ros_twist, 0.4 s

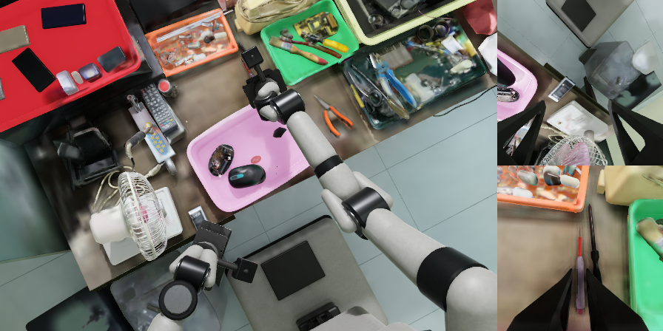R 648 -125 22, 60 2 -80, 4 -100 0, 19. L 296 174 143, -3 -1 -100, -69 73 2, 89. Camera 320 58 1102, 12 -6 -99, -46 -89 0

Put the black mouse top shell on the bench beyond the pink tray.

right_twist: {linear: {x: -0.043, y: 0.009, z: 0.121}, angular: {x: 0.00, y: 0.02, z: 0.27}}
right_gripper: {position: 0.025}
left_twist: {linear: {x: 0.000, y: 0.000, z: 0.000}, angular: {x: 0.00, y: 0.00, z: 0.00}}
left_gripper: {position: 0.090}
